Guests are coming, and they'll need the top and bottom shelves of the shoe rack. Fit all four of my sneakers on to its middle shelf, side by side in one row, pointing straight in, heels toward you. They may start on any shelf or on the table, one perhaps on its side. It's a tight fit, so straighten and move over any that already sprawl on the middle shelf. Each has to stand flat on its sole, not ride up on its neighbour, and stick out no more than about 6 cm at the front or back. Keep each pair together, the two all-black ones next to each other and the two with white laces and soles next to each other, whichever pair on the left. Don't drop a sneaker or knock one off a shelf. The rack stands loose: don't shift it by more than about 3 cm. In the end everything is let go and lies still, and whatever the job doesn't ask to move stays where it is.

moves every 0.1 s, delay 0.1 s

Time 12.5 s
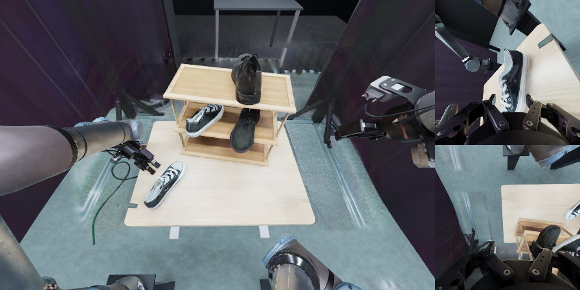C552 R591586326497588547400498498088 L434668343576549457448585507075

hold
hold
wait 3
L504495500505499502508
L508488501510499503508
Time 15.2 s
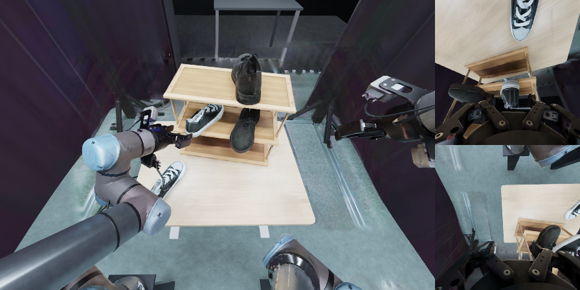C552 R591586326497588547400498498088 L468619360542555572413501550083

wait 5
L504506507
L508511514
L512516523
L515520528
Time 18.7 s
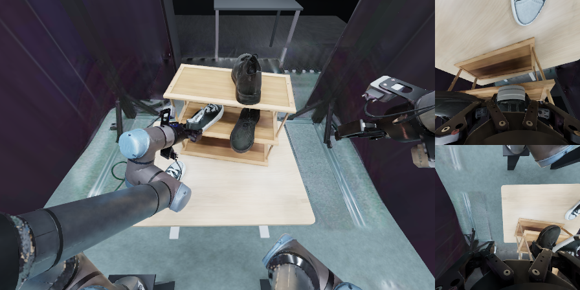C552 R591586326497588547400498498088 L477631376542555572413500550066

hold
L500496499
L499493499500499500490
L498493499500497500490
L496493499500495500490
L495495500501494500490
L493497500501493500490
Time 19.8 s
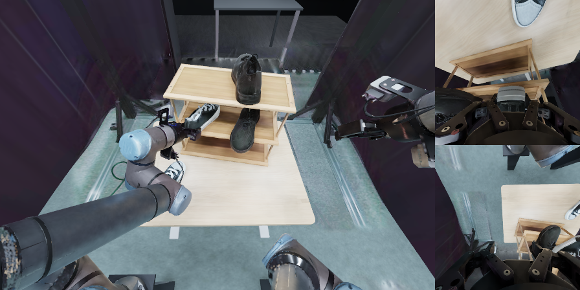C552 R591586326497588547400498498088 L475630376536555575410500543066

L486500501501488500490
L483500502501485500490
L481500502501484500490
L481500502501483500490
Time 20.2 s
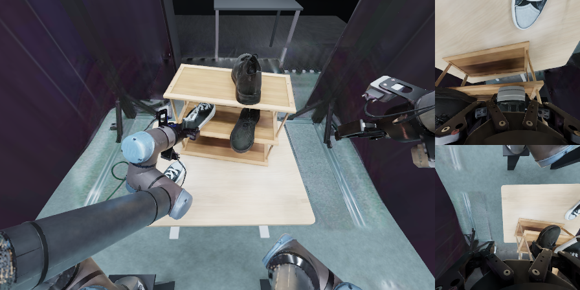C552 R591586326497588547400498498088 L472630376529555579406500535066

L483500501501485500490
L485500501500486500490
L488501500500489500490
L490502500500491500490
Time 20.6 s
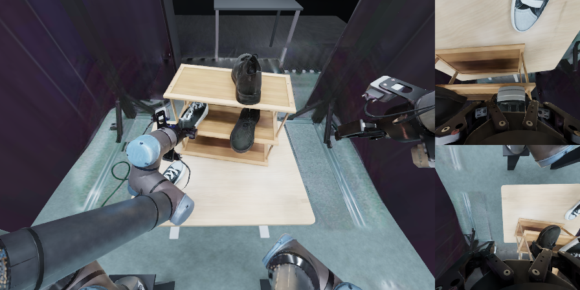C552 R591586326497588547400498498088 L468630377519554582402500522066

L493502500500494500490
L495502500500496500490
L497501500
hold
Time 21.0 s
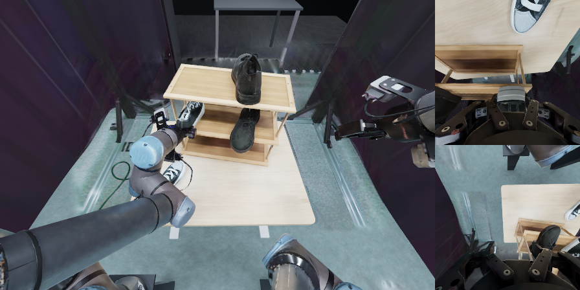C552 R591586326497588547400498498088 L466630377514554583401500517066

hold
hold
hold
L500500500500500500514
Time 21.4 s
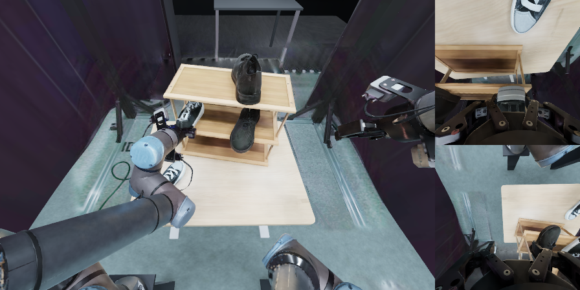C552 R591586326497588547400498498088 L466630377513554583401500516066

L500500500500500500513
L500500500500500500513
L500500500500500500513
L498493489500500500513
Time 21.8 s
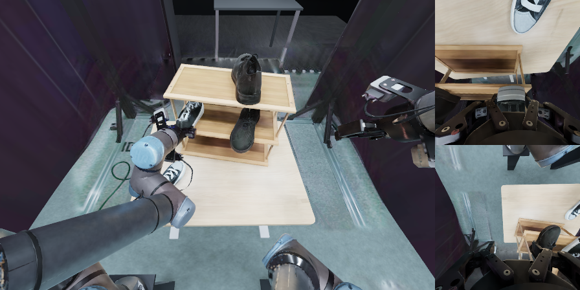C552 R591586326497588547400498498088 L466630377513554583401500515073

L497486478
L495478467
L493473459
L494478466
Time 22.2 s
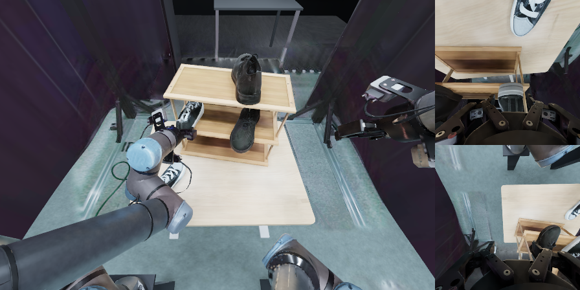C552 R591586326497588547400498498088 L465628372513554583401500515079

L496485476
L498491486
L499496493
L500498497
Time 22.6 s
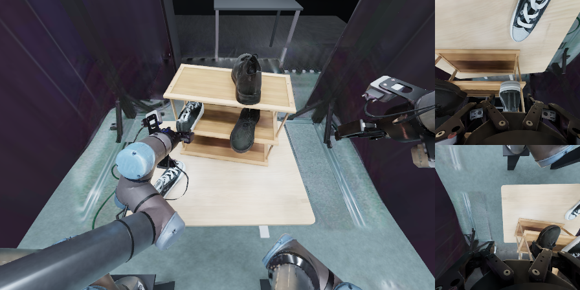C552 R591586326497588547400498498088 L464623366513554583401500515079

hold
hold
hold
hold
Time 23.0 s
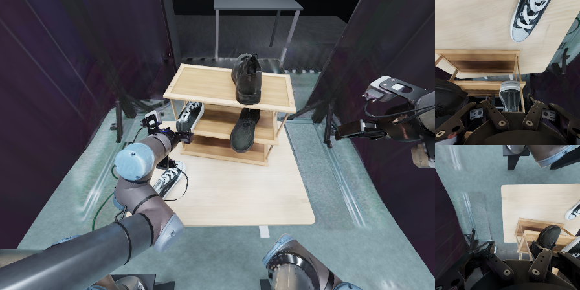C552 R591586326497588547400498498088 L464623365513554583401500515079

hold
R490504499499496498460 L493495495499500500508
R481508497497493496460 L486490490497499500508
R461517495495484492460 L471479479493498500508
R445523492493478488490 L459470469489497501508
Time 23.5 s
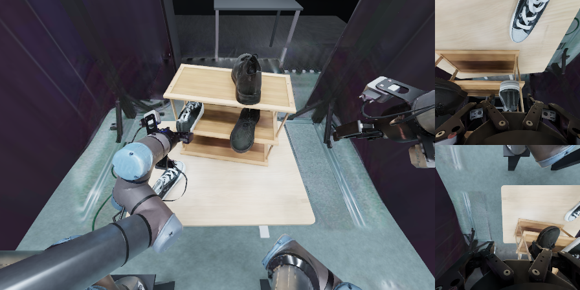C552 R590587326497589546400499495082 L463622364513555583401500515081

R427531490491469484460 L445460459486495501500
R414536488490463481460 L435452451483494501500
R405540487490459479460 L427447445481493502500
R400542487491456479460 L423445441480492502500
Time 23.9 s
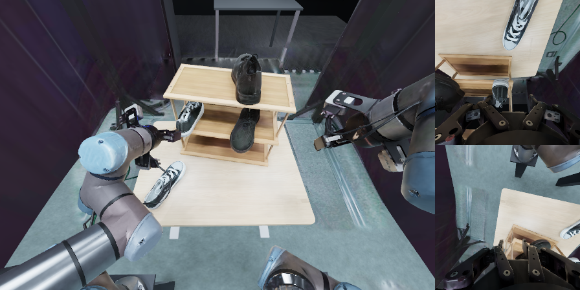C552 R576592324498591540403508477048 L453615357510562578401501512087

R398543487492454478461 L421444439479492502500
R397543486493453477476 L420443437478492502500
R397543486494452476489 L422445438478493502500
R396543486495452476492 L425446439479493503500
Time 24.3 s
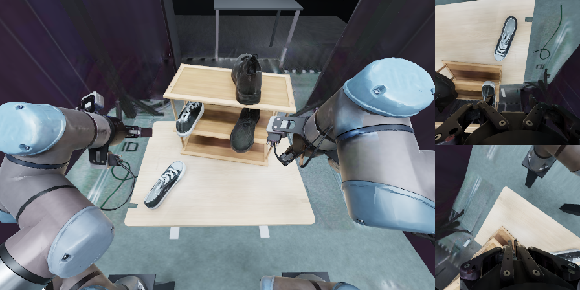C552 R553602321501594533421521443008 L435602344504575566400501506087

R396544487496452475500 L436453446481494502500
R395544488497452474500 L446460453484495502500
R395544488498452473500 L463472467489497501500
R395542489499451472500 L476482479493498500500
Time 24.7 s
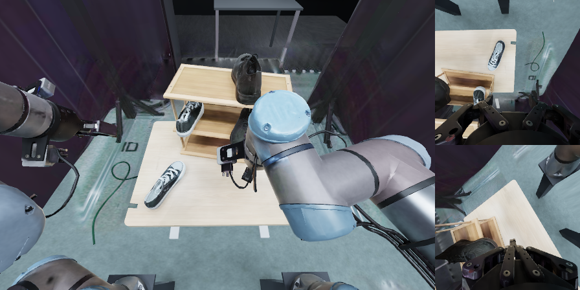C552 R525614317509595531460532414000 L417589329499586552400499500087

R394541489500451471500 L487490488496499500500
R394541490500450470500 L494495494
R394540490501450469500 L497497497
R393540490502451468500 L499498499
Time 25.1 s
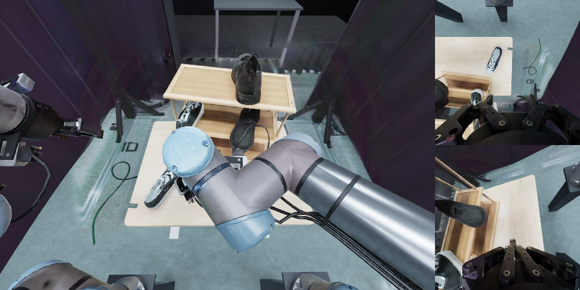C552 R500624315518592536506535407000 L413586324498588548400499499087

R393538490502453468500
R392537490503454468500
R391535490503458469500
R391534489502461470500
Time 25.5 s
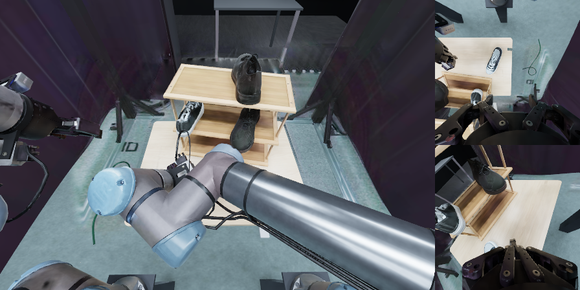C552 R475633312525585546551529419000 L412585324498588547400499499087

R393535491500466472500
R395537492498469474500
R409541497496475478500
R422544501495480482500
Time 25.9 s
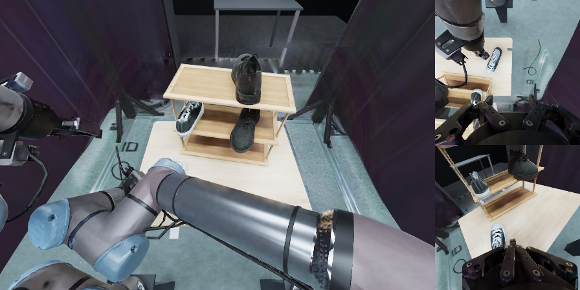C552 R452640310529579554575517436000 L412585324498588547400499499087

R445544506495486487500
R463543510496490491500
R479532509497494494500
R489522507498496497500
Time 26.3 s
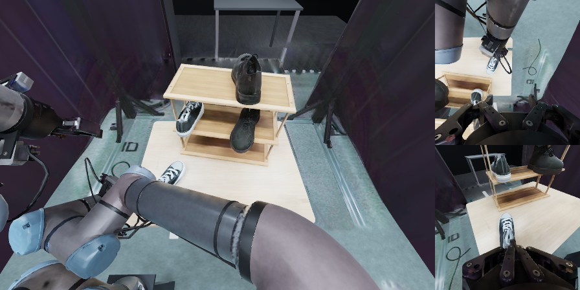C552 R434651311531577556586502450000 L412585324498588547400499499087

R494512505
R497506503
R499503502
R499502501
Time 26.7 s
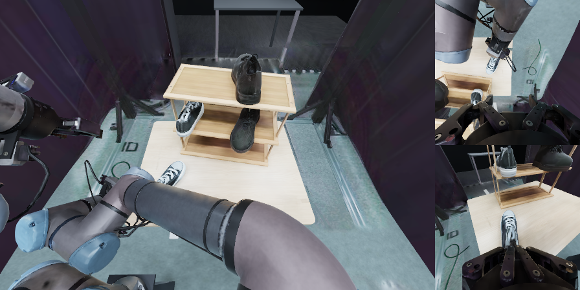C552 R432655312531577556588500452000 L412585324498588547400499499087

hold
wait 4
R502509502
R504517505500501500500
R506528509
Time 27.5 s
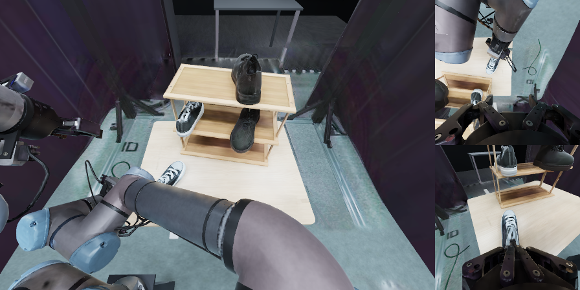C552 R432656312531577556588500452000 L412585324498588547400499499087

R509536511
R509534512
R509530512
R509524512
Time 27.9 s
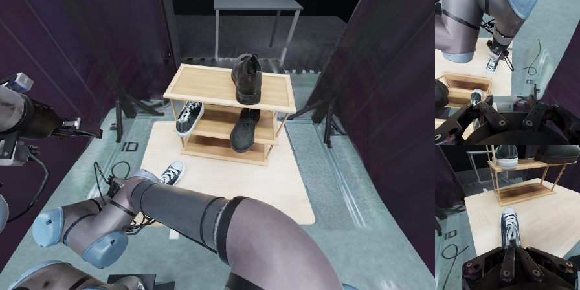C552 R433663315531577556587500451000 L412585324498588547400499499087

R508520511
R508517510
R507515509
R507514509
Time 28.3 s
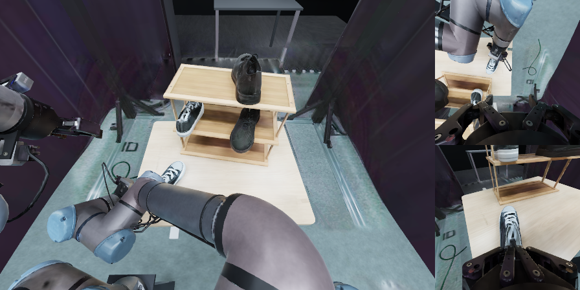C552 R435668318531577556587500451000 L412585324498588547400499499087

R506514509
R506513509
R506513509
R505510507
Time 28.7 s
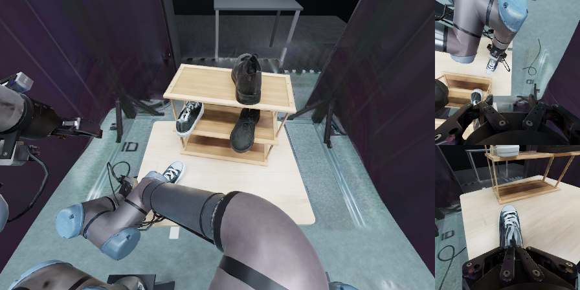C552 R436671320531577556587500451000 L412585324498588547400499499087

R504507504
R503505502
R502503501
R502502500
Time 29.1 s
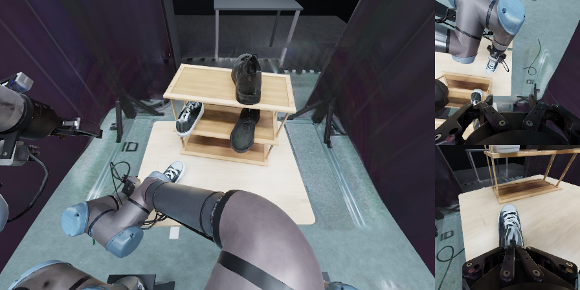C552 R437673321531577556587500451000 L412585324498588547400499499087

hold
hold
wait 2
R500499500500501500540
R500499500500501500540
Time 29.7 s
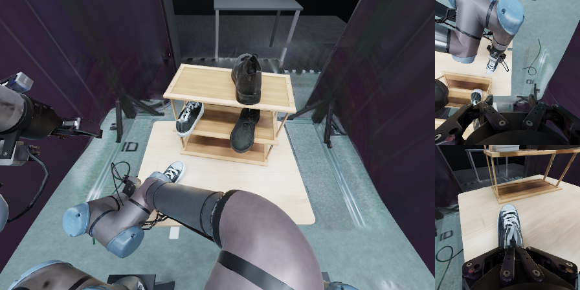C552 R438674321531577556587500451000 L412585324498588547400499499087

R499499500500501500540
R499499501500501500540
R499499501500500500540
R499499500500500500540
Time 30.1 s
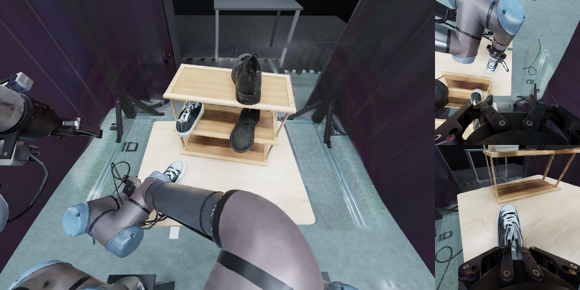C552 R438674321532577555587499450012 L412585324498588547400499499087

R499497500500500500540
R500495500500500500540
R500490500500500500540
R500486500500500500540
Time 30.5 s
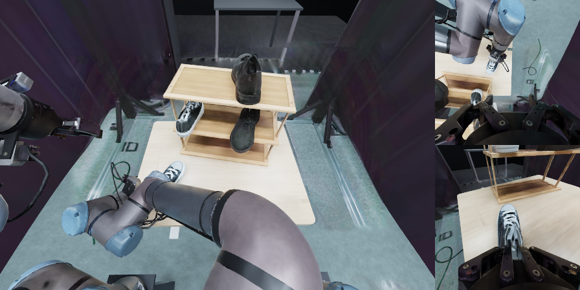C552 R438673321532577555587499450012 L412585324498588547400499499087

R500480500500500500540
R500476500501500500540
R500476500501500500540
R500477500501500500540
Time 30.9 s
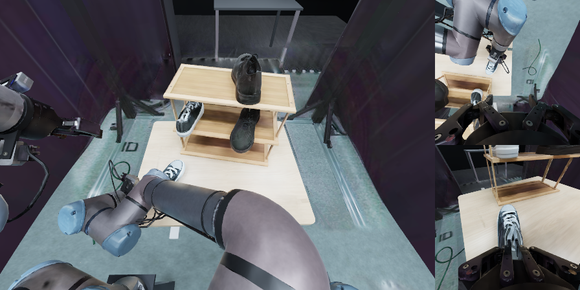C552 R438671321533577555587499450012 L412585324498588547400499499087

R499483500500500500540
R499488499500499501540
R499492499500499501540
R499495499500499501540
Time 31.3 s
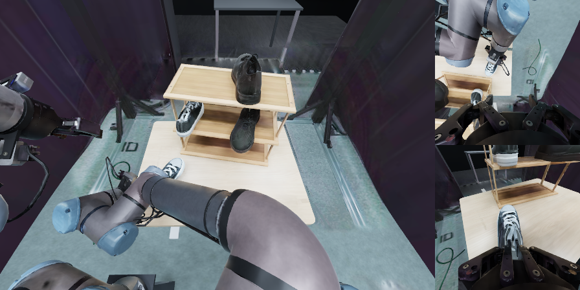C552 R438666322533577555587499450012 L412585324498588547400499499087

R500497499500500500540
R500498499500500500540
R501499499500500500540
R500499500500500500540
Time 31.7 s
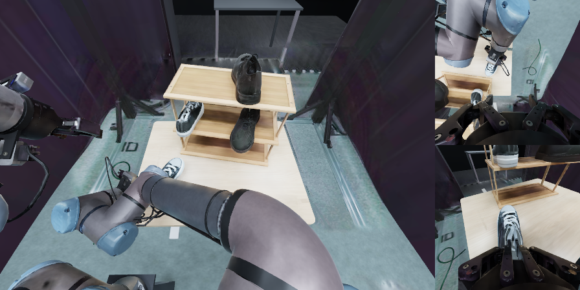C552 R437665321532577555587499450012 L412585324498588547400499499087

R500499500500500500540
R500500500500500500540
R500500500500500500540
R500501500500500500540
R503490499500499500540
R506479498500499500540
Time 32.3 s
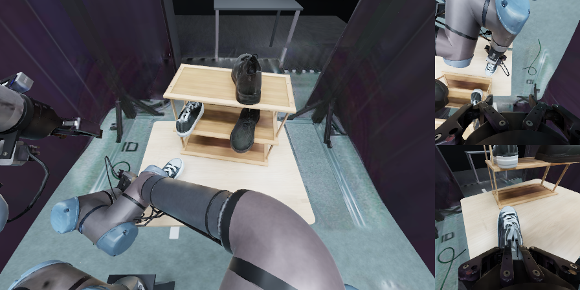C552 R437665321532577555587499450012 L412585324498588547400499499087

R519461494500496500540
R531446491500494500540
R549435487500491500540
R563429484500488500540
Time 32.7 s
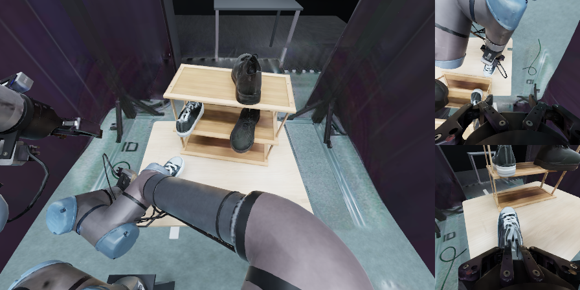C552 R441657320531577556588499453012 L412585324498588547400499499087

R575428482499486500540
R583429482499483500540
R589432485500481501540
R593435489500480501540
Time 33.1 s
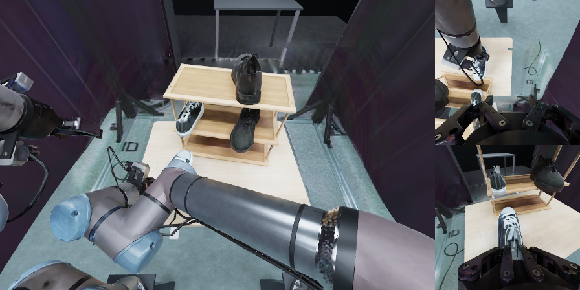C552 R458639316524577559593499463012 L412585324498588547400499499087

R587444500501481501540
R580451510502483500540
R562464519502487500540
R547475525502490500540
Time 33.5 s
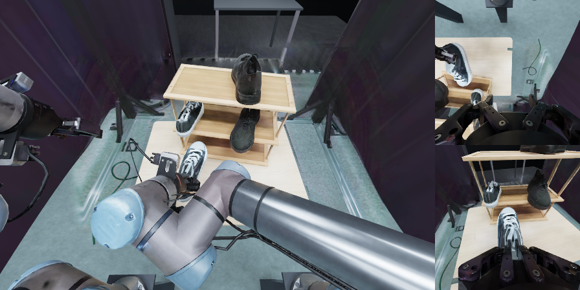C552 R476626315515577562597500477012 L412585324498588547400499499087

R530485521501494500540
R517491515501497500540
R509496509500498500540
R504498505500499500540
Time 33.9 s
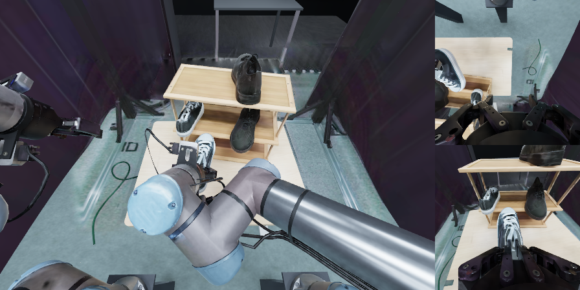C552 R487620321510577564599500484012 L412585324498588547400499499087

R502499503500500500540
R501500502500500500540
R501500501500500500540
R500500501500500500540
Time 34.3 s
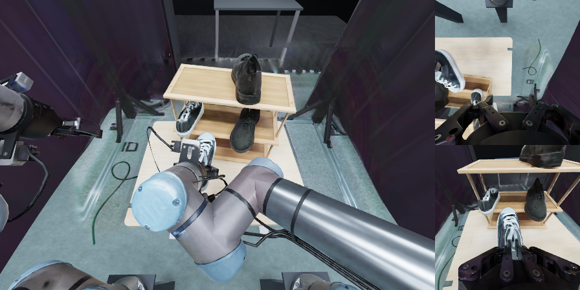C552 R488620322510577564599500485012 L412585324498588547400499499087

R500500500500500500540
R500500500500500500540
R500500500500500500540
R501499510502501500540
R503499520504501499540
R505499535505501499540
R508500547506501499540
R509500556504501499540
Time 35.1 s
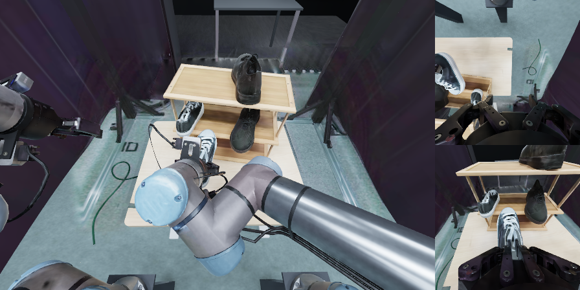C552 R489619326510575565599500485012 L412585324498588547400499499087

R510501561502501500540
R511502564500500500540
R511503565499500500540
R511503566499500500540
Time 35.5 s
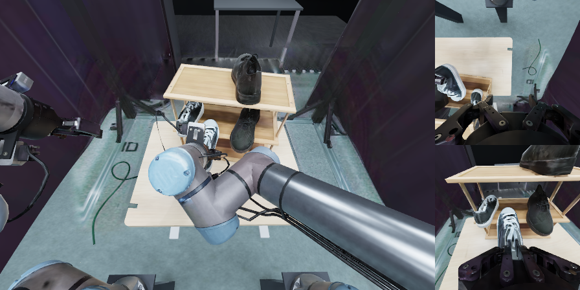C552 R490620338511573567599500484012 L412585324498588547400499499087

R511503566499500500540
R511504566499500500540
R511504566499500500540
R511504564499500500540
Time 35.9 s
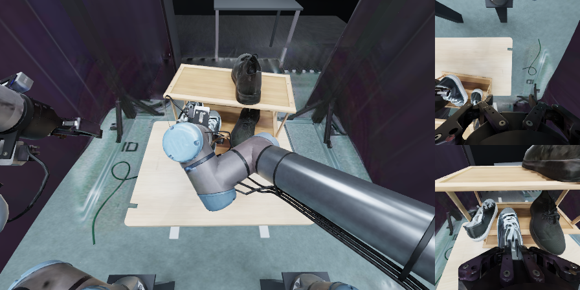C552 R493620356511574566599500484012 L412585324498588547400499499087

R511503563499500500540
R509503555499500500540
R508503549500500500540
R506505539500500500540
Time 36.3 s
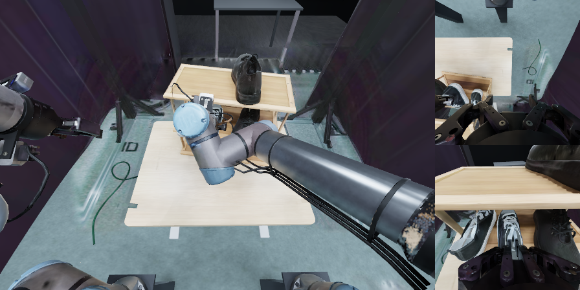C552 R495621370511575566599500484012 L412585324498588547400499499087

R505507531500500500540
R504509523500500500540
R503509517500500500540
R502507511500500500540
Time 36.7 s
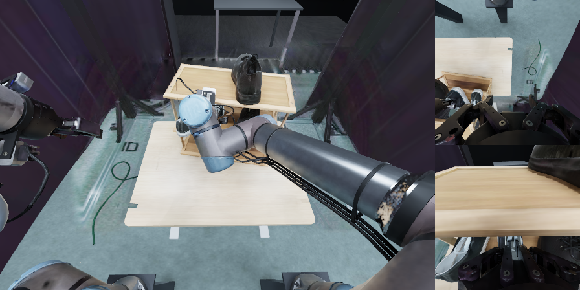C552 R497623378511575566599500484012 L412585324498588547400499499087

R501505507500500500540
R500503504500500500540
R500501502500500500540
R499500501500500500540
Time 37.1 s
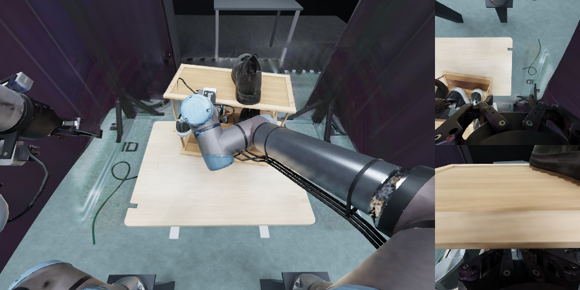C552 R497624380511575566599500484012 L412585324498588547400499499087

R499500501500500500540
R499500500500500500540
R500500500500500500488
R500499499500500500488
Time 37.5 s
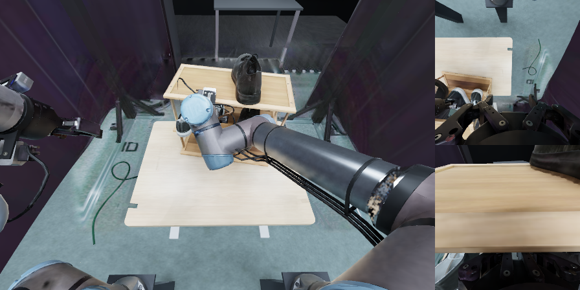C552 R497624381511575566599500484012 L412585324498588547400499499087

R500499498500500500488
R500498498
R498490490
R497481483
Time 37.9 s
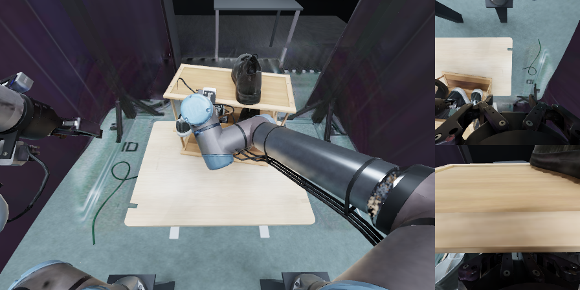C552 R497624381511575566599500484010 L412585324498588547400499499087

R496472475500500500492
R495466469
R496471473
R500500500
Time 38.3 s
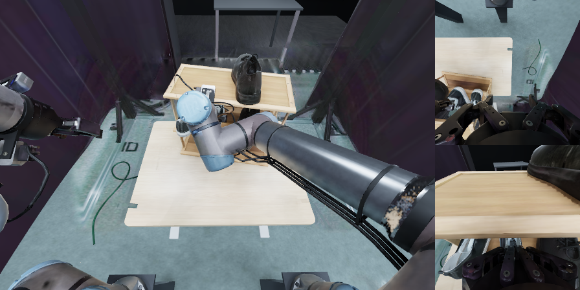C552 R496618376511575566599500484000 L412585324498588547400499499087

R500500500
R501505504
R501503503
hold
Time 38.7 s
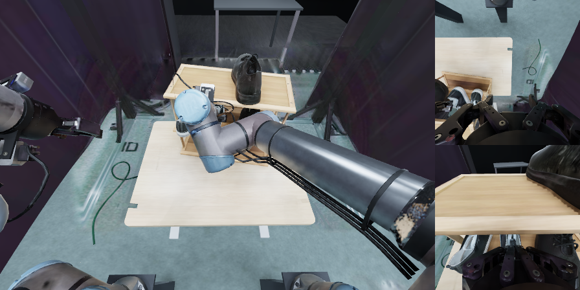C552 R496617375511575566599500484000 L412585324498588547400499499087

hold
hold
R500494493500500500540 L509506503503506500500
R500486485500500500540 L517511506506513501500
R509475471499498500540 L535520511513525503500
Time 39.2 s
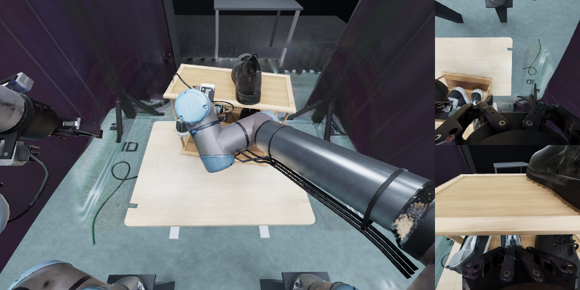C552 R496617375511575566599500484000 L413586325499588548400499500087

R517466458498497499540 L550528516518536504500
R538462448495494498540 L565536519525546508500
R555461442492491497540 L575542521530553510500
R573463441490488496540 L580544521534556514500
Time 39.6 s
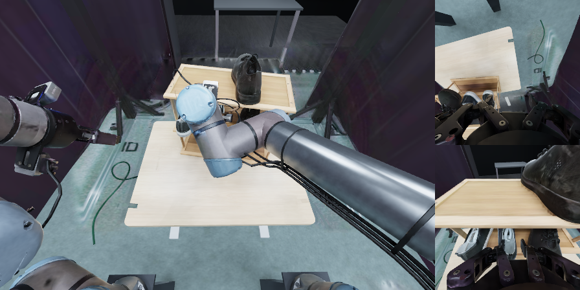C552 R498611368510575565599500485040 L421591328508583556402495521087

R584466442488486496540 L583545520537557516500
R592471445488486497539 L581543517539555518500
R597474448488486498524 L579542515539552519500
R600477451489488499511 L574540512540549519500
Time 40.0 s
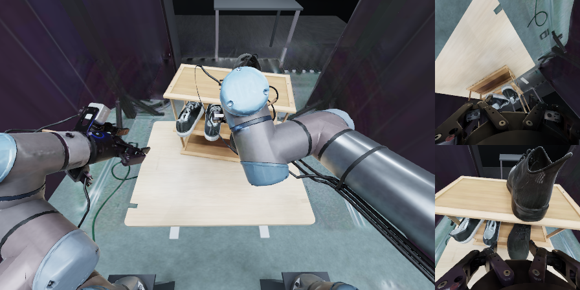C552 R517601355506580559600495495076 L441601334529567569423473558087

R602478453490489500508 L571538509539545519500
R603480454491492501500 L568537507539542518500
R603480455492494502500 L566536506539539518500
R603481457494497503500 L564535505539536516500
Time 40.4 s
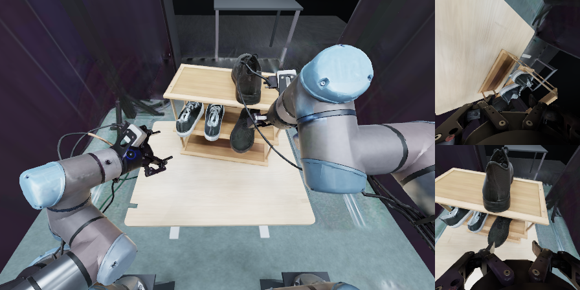C552 R542595345502585552600494506087 L459611338548550572457442569087

R604481458495500504500 L564534505540534515500
R601482460497503505500 L564534505541532512500
R598482462498505505500 L566533505542531510500
R584483468500506505500 L571533508545529507500
